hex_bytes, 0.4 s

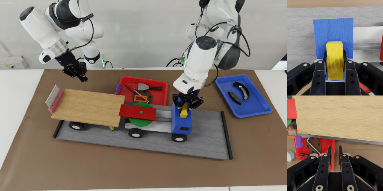R -280 635 552, 40 91 -12, -91 41 11, 16. L 209 664 395, -2 98 -18, -99 1 13, 28. Camera 907, 3 81 58, 100 -3 0

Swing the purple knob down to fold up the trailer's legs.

79E5D89179E782B82FD1B800800800800800800FEB
